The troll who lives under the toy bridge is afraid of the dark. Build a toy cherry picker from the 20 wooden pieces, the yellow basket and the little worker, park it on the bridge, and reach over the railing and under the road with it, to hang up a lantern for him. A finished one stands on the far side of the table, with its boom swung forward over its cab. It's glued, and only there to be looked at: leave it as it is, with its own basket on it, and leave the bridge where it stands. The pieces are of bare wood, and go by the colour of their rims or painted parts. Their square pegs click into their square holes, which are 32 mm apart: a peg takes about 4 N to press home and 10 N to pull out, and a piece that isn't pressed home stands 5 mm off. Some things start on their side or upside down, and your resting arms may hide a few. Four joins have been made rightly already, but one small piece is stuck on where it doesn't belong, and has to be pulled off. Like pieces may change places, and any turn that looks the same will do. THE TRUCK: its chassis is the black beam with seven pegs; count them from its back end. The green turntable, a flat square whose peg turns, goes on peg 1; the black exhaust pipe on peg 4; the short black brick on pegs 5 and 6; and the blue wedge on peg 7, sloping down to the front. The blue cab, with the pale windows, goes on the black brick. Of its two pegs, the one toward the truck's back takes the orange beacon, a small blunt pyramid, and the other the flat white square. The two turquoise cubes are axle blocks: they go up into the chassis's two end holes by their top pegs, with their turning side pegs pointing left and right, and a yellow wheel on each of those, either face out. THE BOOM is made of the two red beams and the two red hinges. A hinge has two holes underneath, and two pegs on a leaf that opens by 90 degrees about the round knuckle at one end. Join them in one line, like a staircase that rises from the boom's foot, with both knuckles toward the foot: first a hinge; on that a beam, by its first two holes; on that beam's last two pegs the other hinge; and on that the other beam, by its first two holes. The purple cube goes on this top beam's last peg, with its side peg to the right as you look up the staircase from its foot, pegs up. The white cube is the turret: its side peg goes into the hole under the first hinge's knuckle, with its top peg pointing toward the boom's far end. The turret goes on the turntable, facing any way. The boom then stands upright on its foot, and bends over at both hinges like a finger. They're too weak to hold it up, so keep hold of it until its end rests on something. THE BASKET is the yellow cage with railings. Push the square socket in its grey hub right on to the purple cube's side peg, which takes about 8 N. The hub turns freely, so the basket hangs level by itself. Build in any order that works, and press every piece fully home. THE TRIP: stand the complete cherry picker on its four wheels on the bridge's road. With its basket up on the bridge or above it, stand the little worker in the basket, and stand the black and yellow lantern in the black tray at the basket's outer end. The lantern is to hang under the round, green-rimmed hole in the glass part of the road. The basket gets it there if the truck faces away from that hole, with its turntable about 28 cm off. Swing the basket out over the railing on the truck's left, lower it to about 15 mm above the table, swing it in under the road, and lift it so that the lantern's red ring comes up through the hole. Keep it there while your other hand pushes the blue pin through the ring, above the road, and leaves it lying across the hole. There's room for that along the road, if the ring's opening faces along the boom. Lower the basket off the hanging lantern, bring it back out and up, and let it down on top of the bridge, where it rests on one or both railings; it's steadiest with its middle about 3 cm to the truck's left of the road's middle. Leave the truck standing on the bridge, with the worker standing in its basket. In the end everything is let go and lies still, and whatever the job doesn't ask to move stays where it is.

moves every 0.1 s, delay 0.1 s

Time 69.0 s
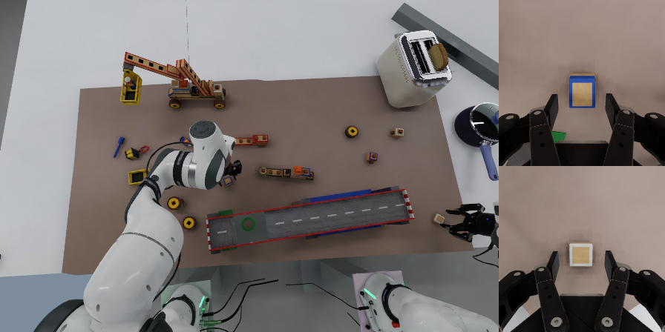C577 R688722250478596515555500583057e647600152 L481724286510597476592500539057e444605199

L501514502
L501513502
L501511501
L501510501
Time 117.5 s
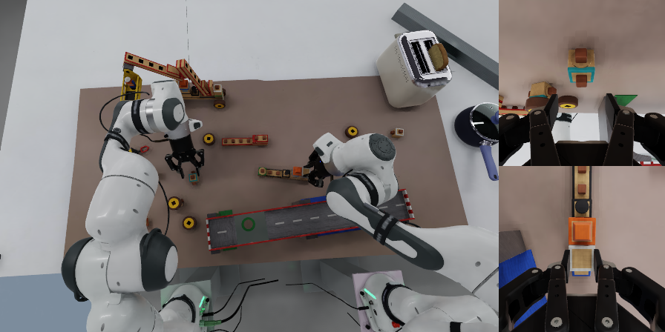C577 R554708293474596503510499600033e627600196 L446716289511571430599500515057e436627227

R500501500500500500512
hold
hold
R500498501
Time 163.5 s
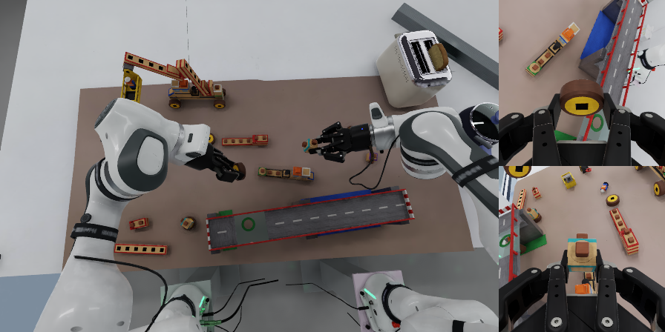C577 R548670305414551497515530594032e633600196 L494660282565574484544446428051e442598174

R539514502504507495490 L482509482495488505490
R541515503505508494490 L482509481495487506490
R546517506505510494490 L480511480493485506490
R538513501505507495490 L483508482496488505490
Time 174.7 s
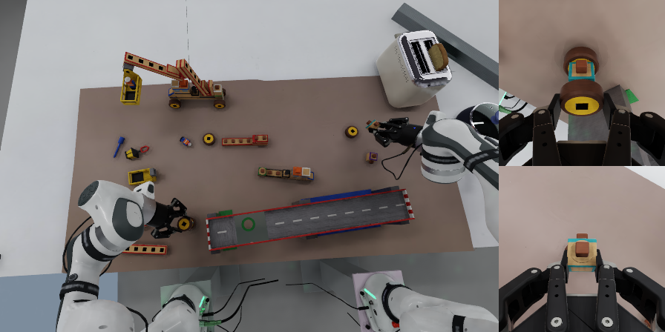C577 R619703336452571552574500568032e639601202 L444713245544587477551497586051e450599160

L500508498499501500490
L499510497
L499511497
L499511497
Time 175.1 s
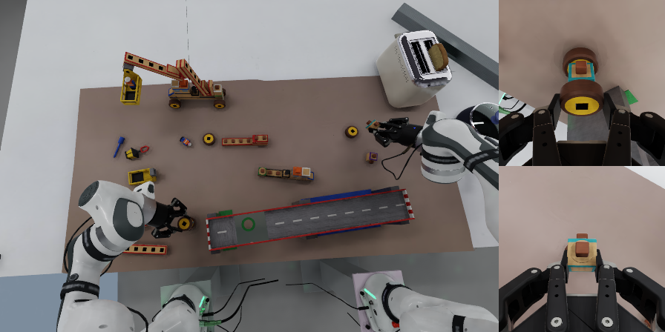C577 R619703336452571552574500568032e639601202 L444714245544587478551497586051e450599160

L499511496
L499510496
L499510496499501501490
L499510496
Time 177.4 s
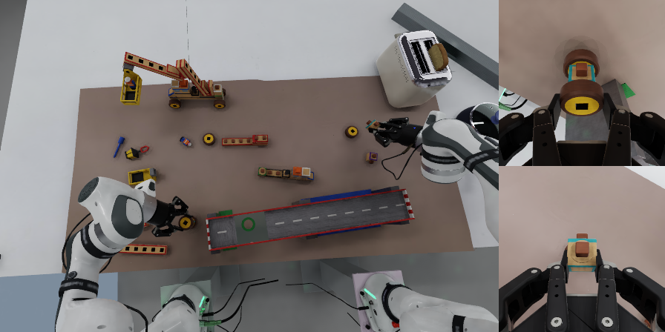C577 R619703336452571552574500568032e639601202 L446709247545586476553495585051e450599160

L521420514513509501490
L525419514514509501490
L530430516516511500490
L533442518517512499490
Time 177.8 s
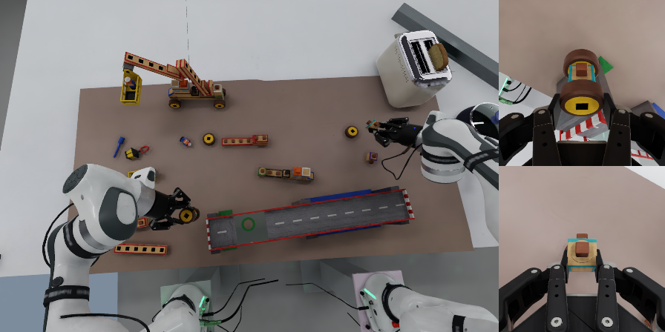C577 R619703336452571552574500568032e639601202 L452689253543588481561487578051e453600154

L536463520518513498490
L538481521518514497490
L529492518515511498490
L529500519515511498490
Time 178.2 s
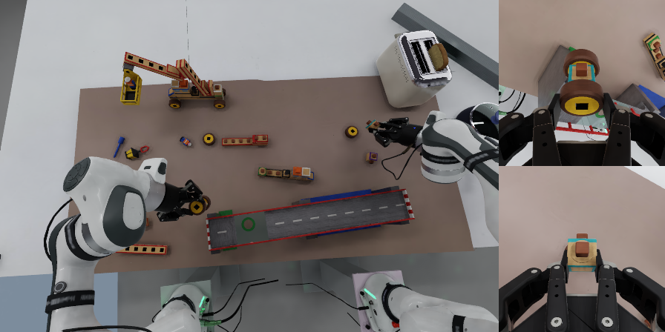C577 R619703336452571552574500568032e639601202 L463678259543590489571474566051e453600150

L530506522516512498490
L527507520515510498490
L529511522515511498490
L531512524516512497490
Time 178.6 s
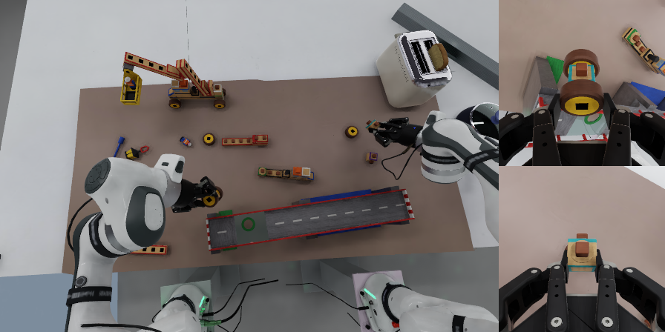C577 R619703336452571552574500568032e639601202 L472680265543590496578465552051e453601150

L527510522514511497490
L530511524514511497490
L532512526515512497490
L528510524514511498490
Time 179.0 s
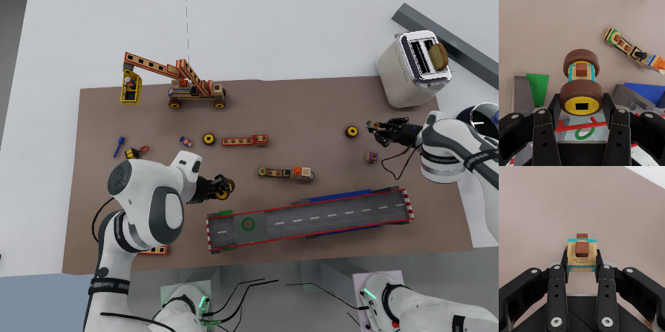C577 R619703336452571552574500568032e639601202 L481684271545589503582457537051e452600152

L530511525514512497490
L532511526516512497490
L528509524514511497490
L530510525515511497490
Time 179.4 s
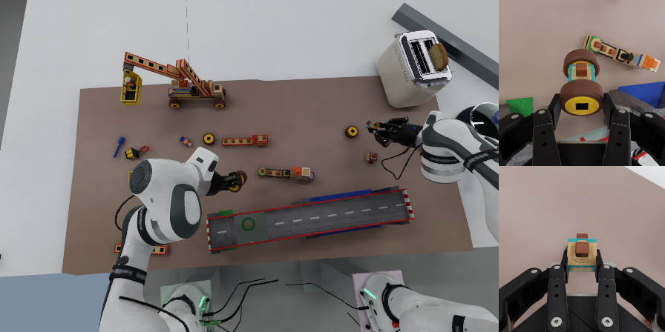C577 R619703336452571552574500568032e639601202 L491688278548587509585451520051e450599156

L532510527516512497490
L528507525514511497490
L531508527514512497490
L533507530516513497490
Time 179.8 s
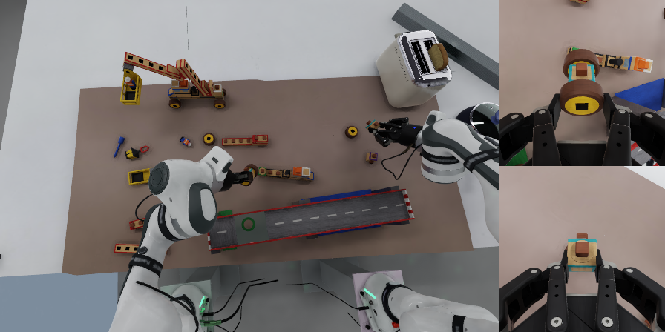C577 R619703336452571552574500568032e639601202 L499692283550585514586449504051e449598162

L530504529514511497490
L533505531515512497490
L535506533516513496490
L532504531514511496490
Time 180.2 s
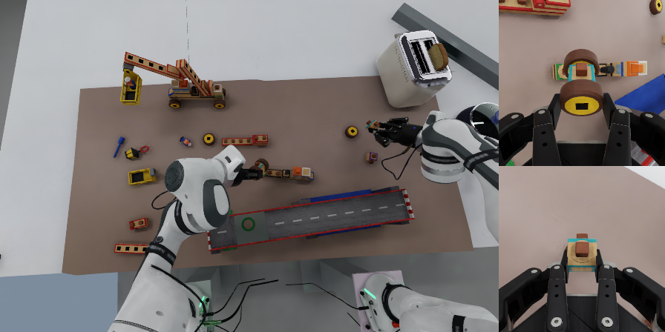C577 R619703336452571552574500568032e639601202 L508697289554582519584448484051e448599171

L534505532515511496490
L536506534516512496490
L532503531515511496490
L534504532515512496490
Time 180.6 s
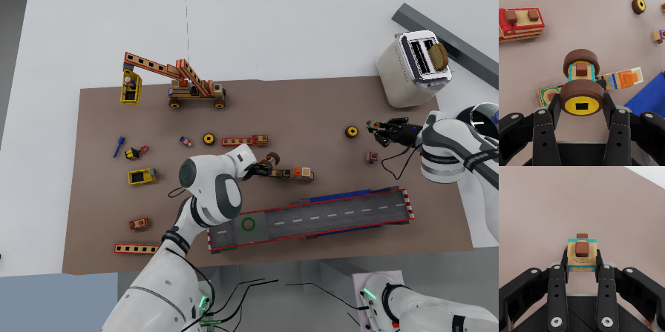C577 R619703336452571552574500568032e639601202 L517700295558578522580449469051e447600180

L535505534516512496490
L531502532515510496490
L534504534515511496490
L536504535517512496490
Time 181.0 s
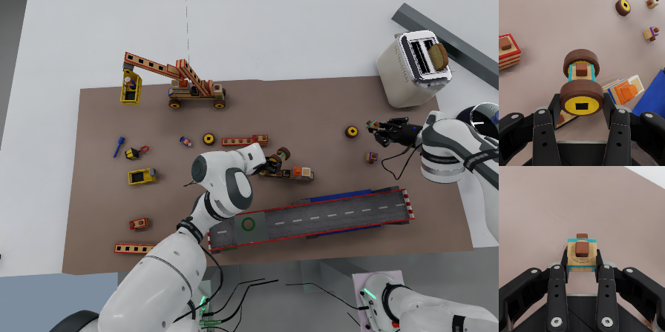C577 R619703336452571552574500568032e639601202 L527704302564573524573453451051e446603193

L532502533515510496490
L535503535516511496490
L536504537517512496490
L532501534515510496490
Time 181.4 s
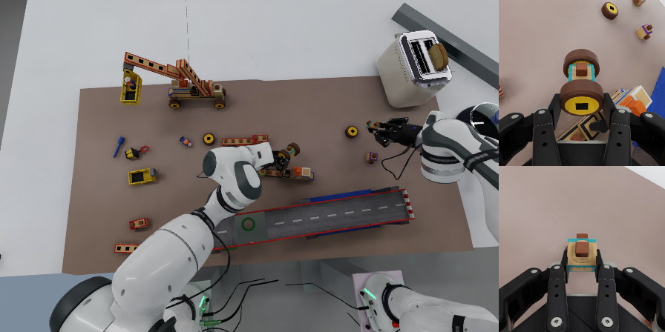C577 R619703336452571552574500568032e639601202 L536708308568569525565459436051e446608204

L534502536516510496490
L536503537517511496490
L533500534515509496490
L535501536516510496490
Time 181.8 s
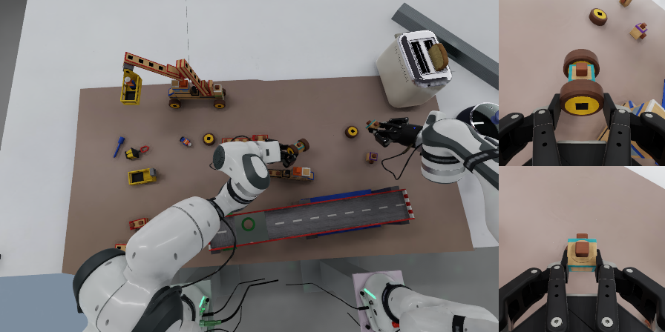C577 R619703336452571552574500568032e639601202 L545712314573564524554467423051e446615215

L536502538517511496490
L531500536516510496490
L533501538516510496490
L532501538517510497490
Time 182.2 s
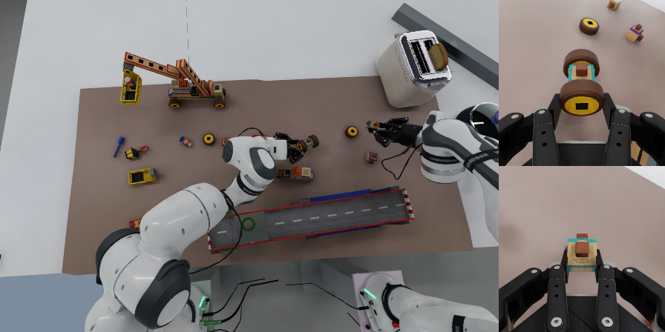C577 R619703336452571552574500568032e639601202 L555716320578558523544476413051e448624224

L531500537516510497490
L522497530513507498490
L518496527511506498490
L515495524510505498490
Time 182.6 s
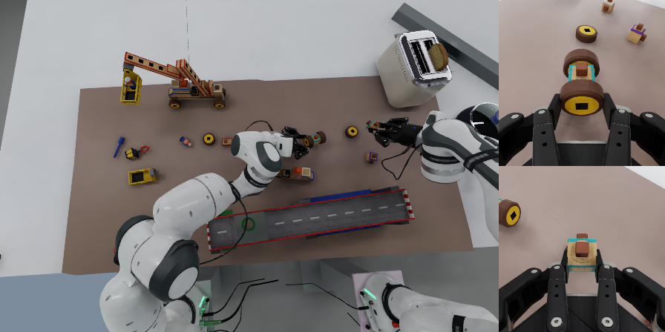C577 R619703336452571552574500568032e639601202 L563720326581554522535485408051e450633231

L514493522510505498490
L514493521509505498490
L512492519508505498490
L511492518507505498490
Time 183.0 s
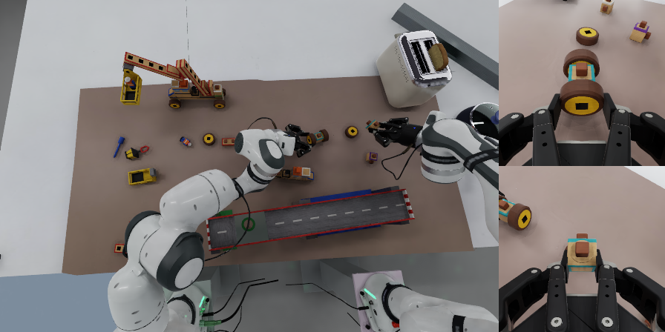C577 R619703336452571552574500568032e639601202 L566722329582552522531490406051e452638234

L509492517507504499490
L507493516507504499490
L506494515507503499490
L504493514506503499490
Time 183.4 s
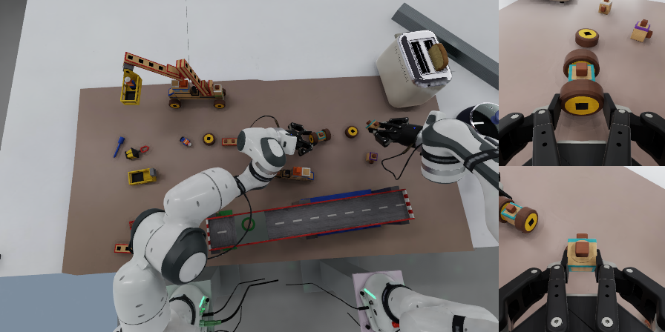C577 R619703336452571552574500568032e639601202 L569724331584551521528493404051e453642236

L503491513505502499490
L502488512504502499490
L501487511504502499490
L501487510504501500490
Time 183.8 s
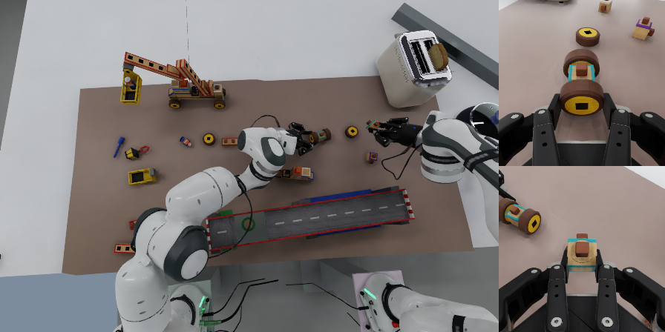C577 R619703336452571552574500568032e639601202 L570725332584550521527494404051e454644236

L501487510504501500490
L501489508503501499490
L501492505
L500497502
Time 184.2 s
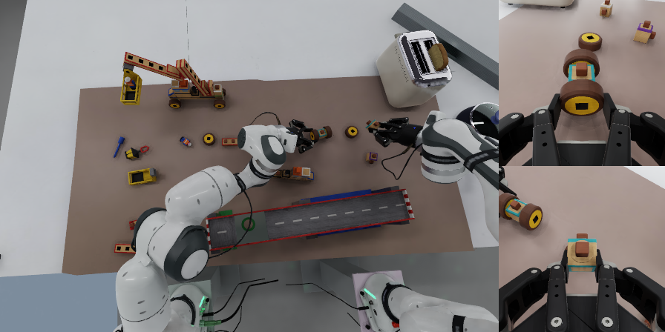C577 R619703336452571552574500568032e639601202 L570723334584550521526497404051e454644236

L500499501
hold
hold
hold
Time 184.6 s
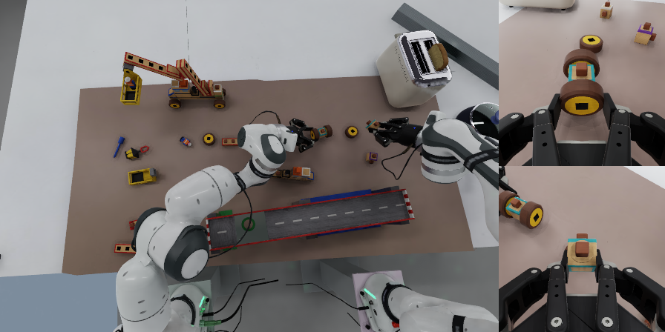C577 R619703336452571552574500568032e639601202 L570722334584549521526497403051e454644237

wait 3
L499502499
L498505499500499499490
L498507498
L498509498500498499490
L498508498
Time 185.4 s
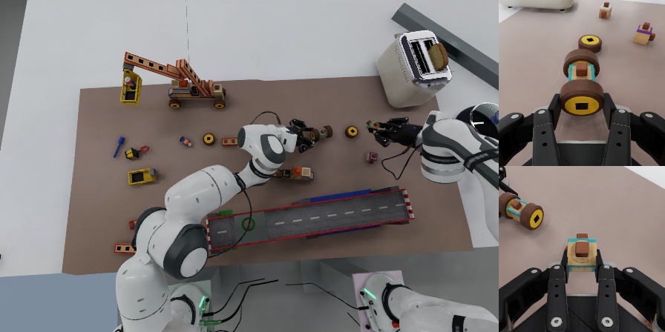C577 R619703336452571552574500568032e639601202 L570723334585548521525497403051e453645237

L498506499500497500490
L498504499
L498502499
L498501499
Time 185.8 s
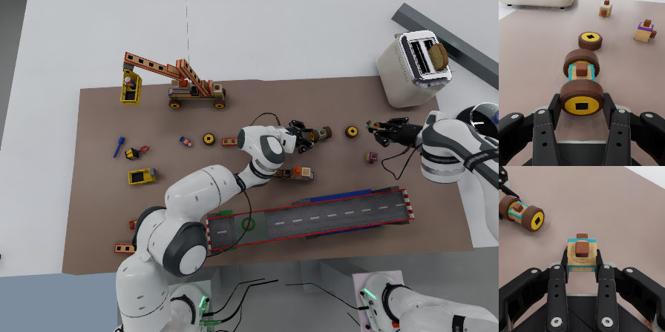C577 R619703336452571552574500568032e639601202 L570725334585548521526497403051e453646238

L498501499
L498501499
L498501498
L499501497
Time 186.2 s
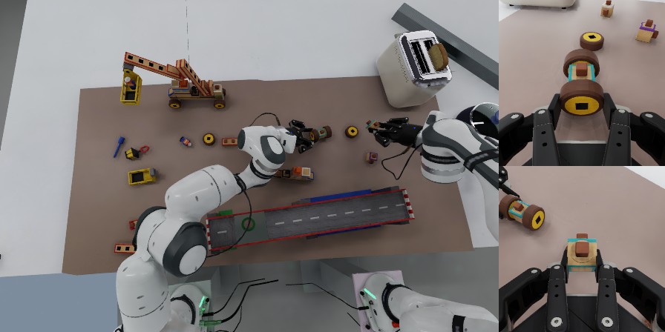C577 R619703336452571552574500568032e639601202 L570725335585548522527497404051e453646238

L499501497
L499500498
L499499499
L499498499
